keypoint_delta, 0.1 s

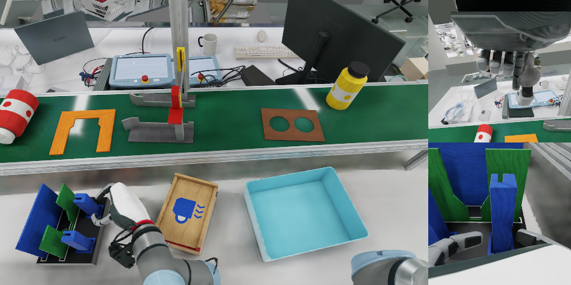R -307 729 253, -93 38 -1, -1 -1 100, 41, tips -27 90 210, -26 150 213, -33 93 138, -54 91 136, -77 93 132. L -385 223 433, -1 100 1, -7 -1 100, 13, tips 4 112 194, 7 143 195, 21 107 130, 41 110 127, 63 116 119. Camera 825, 4 83 56, 100 -5 0

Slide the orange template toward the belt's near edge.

R503497501501499492501499508t500500500i500500500m500500500r500500500 L500500500500500496499500505m500500500l500500500
